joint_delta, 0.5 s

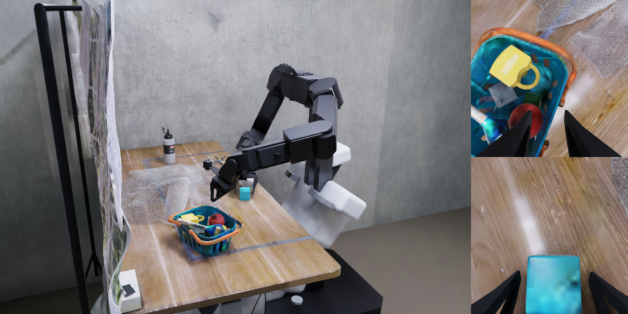R joints -22 12 59 -96 -26 8 62, 321 89 30, 21 53 -82, 92 -39 -1, 76. L joints 66 -55 -78 67 68 -35 -45, 535 351 158, 35 -32 -88, -74 -67 -5, 37. Camera 947 1686 824, -32 -88 -34, -94 34 0

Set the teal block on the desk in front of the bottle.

R498498501501504504497500 L520483489456420352569492
